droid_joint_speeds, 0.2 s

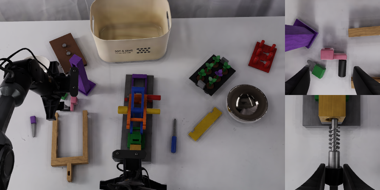R joints 62 108 -66 -26 50 90, 200 10 55, 36 -4 -93, -9 -100 0, 22. L joints -8 118 -90 -16 54 96, 449 210 78, 19 -21 -96, -98 2 -19, 55. Camera -3 -4 968, 45 -1 -89, -3 -100 0

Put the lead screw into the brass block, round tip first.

[-0.04, 0.01, -0.01, 0.00, -0.01, -0.04, 1.00, -0.01, 0.00, -0.02, 0.00, 0.01, 0.00, 0.45]
